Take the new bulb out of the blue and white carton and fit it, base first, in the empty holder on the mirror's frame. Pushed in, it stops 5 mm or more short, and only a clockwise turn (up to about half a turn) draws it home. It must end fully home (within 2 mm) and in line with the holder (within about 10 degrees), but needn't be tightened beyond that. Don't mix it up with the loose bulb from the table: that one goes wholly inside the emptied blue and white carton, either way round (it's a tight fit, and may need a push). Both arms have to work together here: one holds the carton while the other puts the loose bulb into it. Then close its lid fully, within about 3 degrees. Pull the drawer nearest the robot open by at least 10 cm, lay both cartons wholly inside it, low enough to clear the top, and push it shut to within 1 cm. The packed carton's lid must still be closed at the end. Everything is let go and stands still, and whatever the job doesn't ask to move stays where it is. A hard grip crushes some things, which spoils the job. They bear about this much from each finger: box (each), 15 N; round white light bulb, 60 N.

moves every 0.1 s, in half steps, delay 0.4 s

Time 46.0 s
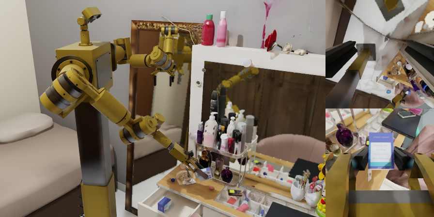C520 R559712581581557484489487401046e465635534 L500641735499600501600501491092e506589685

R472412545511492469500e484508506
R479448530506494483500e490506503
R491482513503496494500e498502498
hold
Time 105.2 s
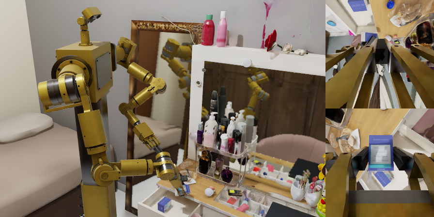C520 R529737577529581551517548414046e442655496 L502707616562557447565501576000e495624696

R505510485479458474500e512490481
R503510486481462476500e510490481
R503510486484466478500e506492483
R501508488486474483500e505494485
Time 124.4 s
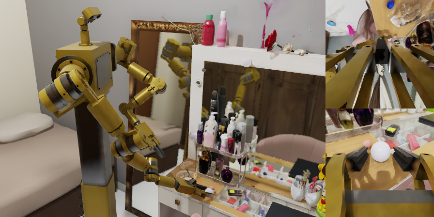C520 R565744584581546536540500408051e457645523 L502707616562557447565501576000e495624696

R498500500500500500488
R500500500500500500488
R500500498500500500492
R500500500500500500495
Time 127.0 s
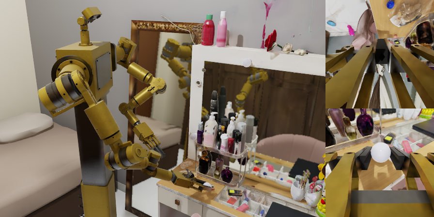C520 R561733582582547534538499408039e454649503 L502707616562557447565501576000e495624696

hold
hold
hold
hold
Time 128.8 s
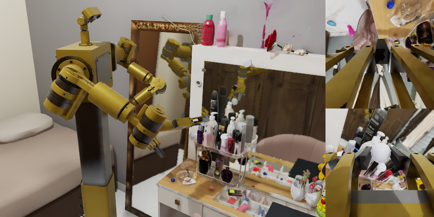C520 R557651612575517563560444444040e482615486 L502707616562557447565501576000e495624696

R496486522500496500500e509488513
R486446580500490498500e535454553
R470400642497482492500e556410599
R449366676492476485500e559370631
R439364669486476481500e542350635
R439382637484480480500e518360617
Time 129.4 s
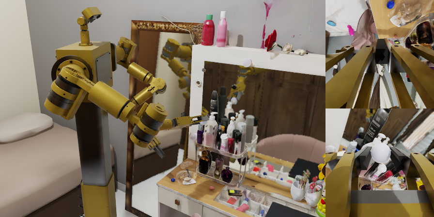C520 R556649615574518565561443445040e484611489 L502707616562557447565501576000e495624696

R458420585490488483500e502404576
R480462536495494490500e497458532
R495490509
hold
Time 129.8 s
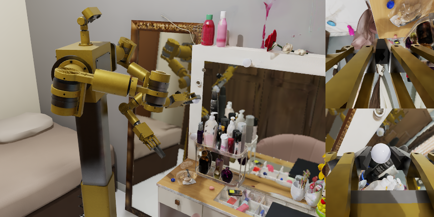C520 R546628645566518573563435459040e493589511 L502707616562557447565501576000e495624696

hold
hold
R506492518e497508514
R520478554502502498500e492518543
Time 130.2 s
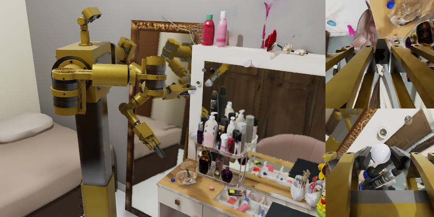C520 R542620653564517575561429464040e493579520 L502707616562557447565501576000e495624696

R526468580502504500500e486524566
R515476569e485520556
R503488534e493508527
R499500508
hold
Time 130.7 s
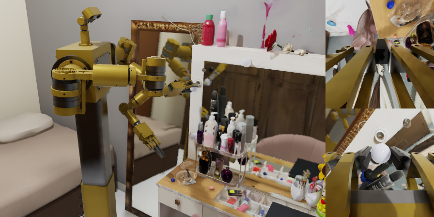C520 R546617659565516574559428463040e493580523 L502707616562557447565501576000e495624696

hold
hold
hold
R502500504500500500508
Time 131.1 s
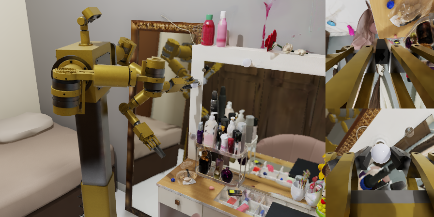C520 R547615666565516574560429462040e491583530 L502707616562557447565501576000e495624696

R505502508
R505502508
R503502506
R503502506
R503500506
R503500506
R503500506e498514502
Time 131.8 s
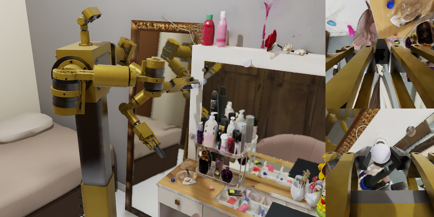C520 R548615667566516574560429462041e491583530 L502707616562557447565501576000e495624696

R503500506e498514500
R502502504
R504500504
R504500504
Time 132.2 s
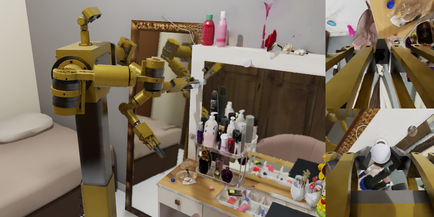C520 R549615668565516574560429462041e490583531 L502707616562557447565501576000e495624696

R502500504
R502500504
R502500504
R502500504
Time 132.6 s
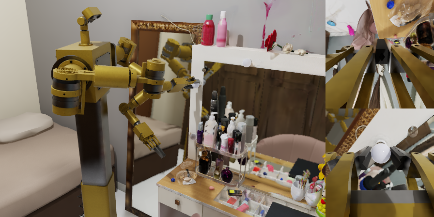C520 R549615669565516574560429462041e490585532 L502707616562557447565501576000e495624696

R502500504e498514502
R502500504e498516500
hold
hold
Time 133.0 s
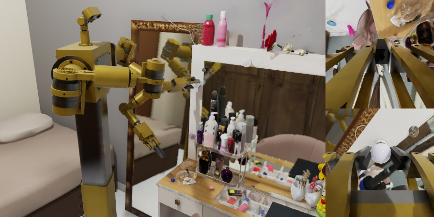C520 R550615670566516574560429462041e490585532 L502707616562557447565501576000e495624696

hold
hold
R500500502509500513500
R502498502519500526500
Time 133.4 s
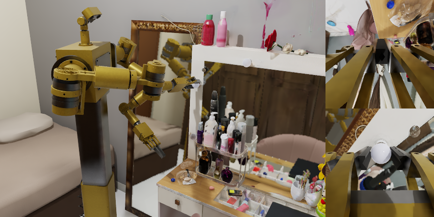C520 R550616670565516574560429462041e490587532 L502707616562557447565501576000e495624696

R504498500521500532500
R504498500521500532500
R506496499523502530500
R506498499523502530500
R504500500521500532500
R506500499521500530500
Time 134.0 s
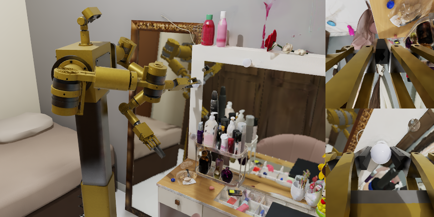C520 R550615671562518576572447455041e490588530 L502707616562557447565501576000e495624696

R506500499521502530500
R504502500521500532500
R504500500521500532500
R506500497521502530500
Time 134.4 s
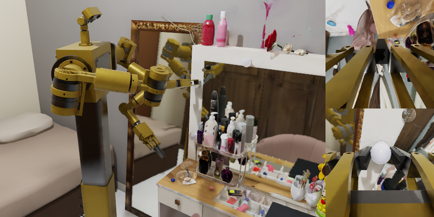C520 R551615671558519579581473448041e491591527 L502707616562557447565501576000e495624696

R506500497523502530500
R504502500523500532500
R506502497521500532500
R508500497521500530500
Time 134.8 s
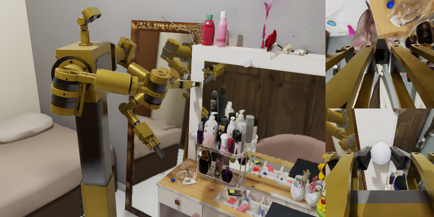C520 R551615672553520582584500446041e491593525 L502707616562557447565501576000e495624696

R506500497521500530500
R506502497521502530500
R504502500521502530500
R502502500521500532500
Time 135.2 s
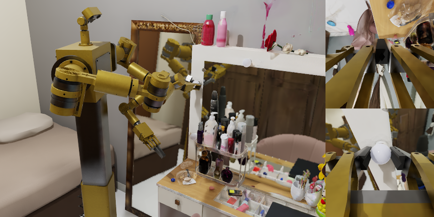C520 R551615672549517586581529448041e491595523 L502707616562557447565501576000e495624696

R504502498521500530500
R506500499519500528500
R504502500519500530500
R502498502519500526500
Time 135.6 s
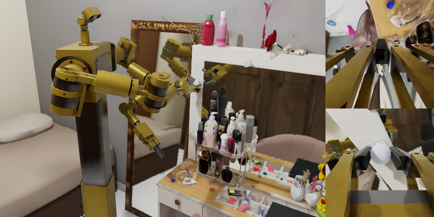C520 R551615672545514588570555455041e491594522 L502707616562557447565501576000e495624696

R502500502519500528500
R502504502521500530500
R500502502521500528500
R500504500519500528500
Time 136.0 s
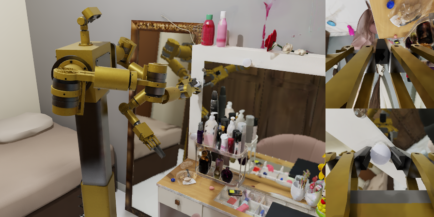C520 R552615672542510590554577466041e492586523 L502707616562557447565501576000e495624696

R502502500521500528500
R500502502521500530500
R500504502521500530500
R500502502521500530500
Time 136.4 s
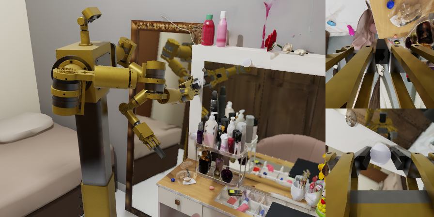C520 R552615672541505591535591480041e492585525 L502707616562557447565501576000e495624696

R502504500521500530500
R500504502521500530500
R500504502521500530500
R500504502521500530500
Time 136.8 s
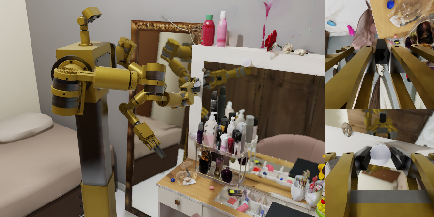C520 R553615672540499592513599495041e491588527 L502707616562557447565501576000e495624696

R500504502521500530500
R500502502521500532500
R500504500521500532500
R500502500521500530500
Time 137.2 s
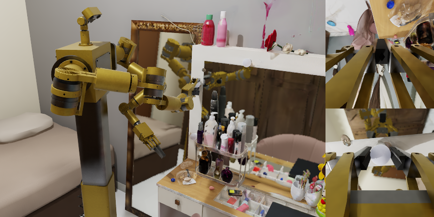C520 R553615672541494591490599511041e490592529 L502707616562557447565501576000e495624696

R500504502521500530500
R500504502521500530500
R500504502521500532500
R498502502521500532500
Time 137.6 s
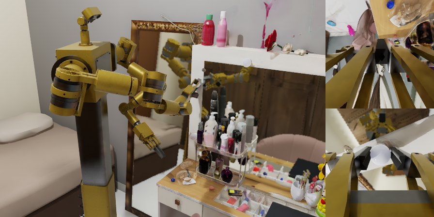C520 R553615672543489590468591526041e489596530 L502707616562557447565501576000e495624696

R500502502523500530500e486534505
R500502502523500530500e486534505
R502502500521502532500
R500502502521500532500
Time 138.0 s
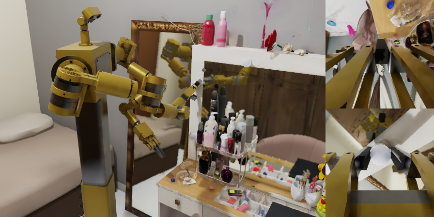C520 R553616672546485588448576540041e487601532 L502707616562557447565501576000e495624696

R500502502523500532500
R500502502521500530500
R500502502521500532500
R500502502521500532500
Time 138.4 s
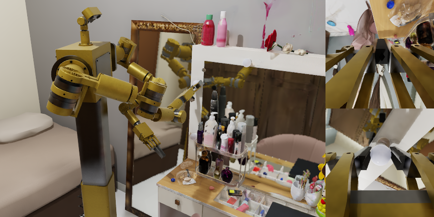C520 R553616673550482585433555551041e484607533 L502707616562557447565501576000e495624696

R500502500523500532500
R498502500523500532500
R498502502512500519500
R500502502503500506500
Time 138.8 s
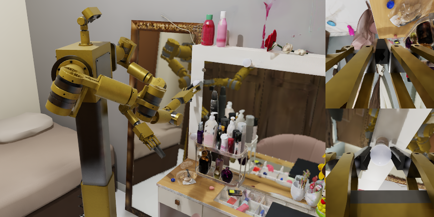C520 R553616673554480582424529557041e482611535 L502707616562557447565501576000e495624696

hold
hold
hold
R500502498500500502526
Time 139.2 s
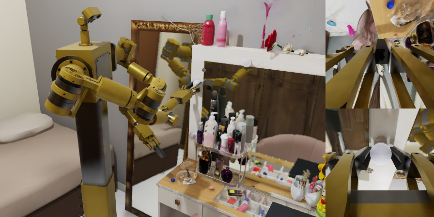C520 R553615673557480579420509560041e480613536 L502707616562557447565501576000e495624696

R500502498500500502526
R502502498500500500518
hold
hold
hold
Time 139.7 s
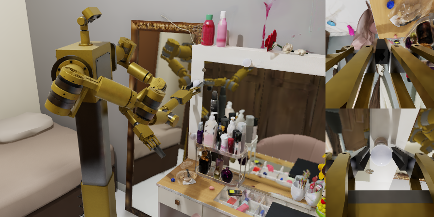C520 R554616673558480579420509560056e480614536 L502707616562557447565501576000e495624696

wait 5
R495502494e501504492
R481506476502500498500e503516470
R463512451e504528439
R453522432e504536417
R454528424e501534411
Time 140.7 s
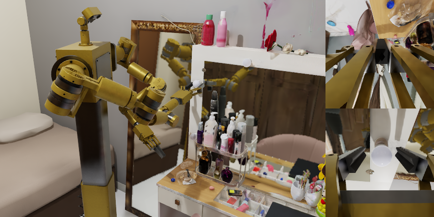C520 R553616673558480579420509560066e481614534 L502707616562557447565501576000e495624696

R461526430e496528422
R475520452498500504500e497518448
R492510479e498508476
R499502494
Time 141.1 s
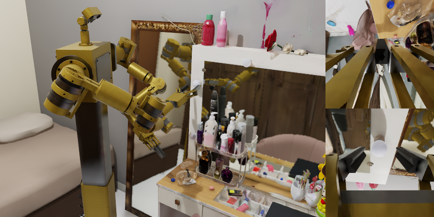C520 R545617663557479579420510560066e481619524 L502707616562557447565501576000e495624696

hold
hold
hold
L500500500500500500540
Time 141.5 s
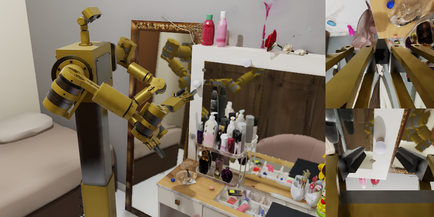C520 R541620655557480579420509560066e481622514 L502707616562557447565501576000e495624696

L500500500500500500540
L500500500500500500540
L500500500500500500532
L500498498500500500519
L500500500500500500509
hold
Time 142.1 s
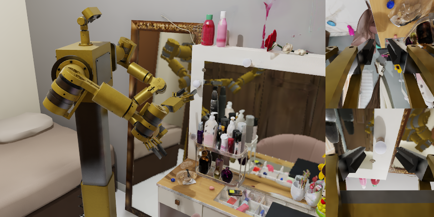C520 R541620655557480579420508560066e481622514 L502707616562557447565501576034e495624696

hold
hold
hold
hold
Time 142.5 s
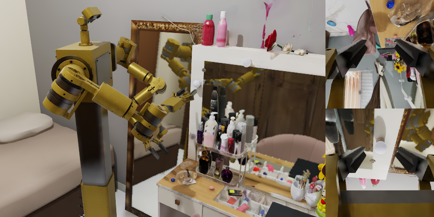C520 R541620655557480579420508560066e481622514 L502707616562557447565501576059e495624696

hold
hold
hold
hold
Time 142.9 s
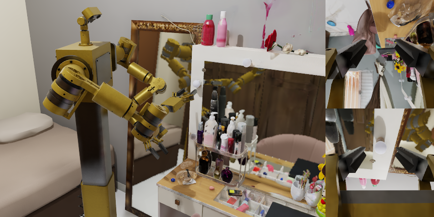C520 R541620655557480579420508560066e481622514 L502707616562557447565501576059e495624696

hold
hold
hold
hold
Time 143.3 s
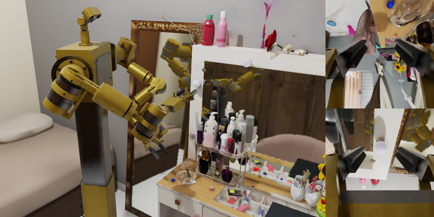C520 R541620655557480579420508560066e481622514 L502707616562557447565501576059e495624696

hold
hold
hold
hold
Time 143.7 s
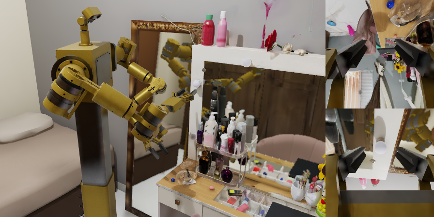C520 R541620655557480579420508560066e481622514 L502707616562557447565501576059e495624696

done
